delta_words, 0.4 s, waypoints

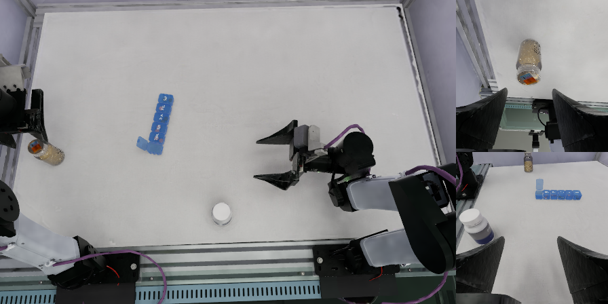R 77 691 200, -100 1 9, 9 1 100, 80. L -448 671 239, 0 100 1, 99 0 12, 68. Camera 795, 0 95 30, 100 0 0

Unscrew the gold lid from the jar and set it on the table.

R open 1 L left 1 up 1 near 4 tipnear 1 close 1
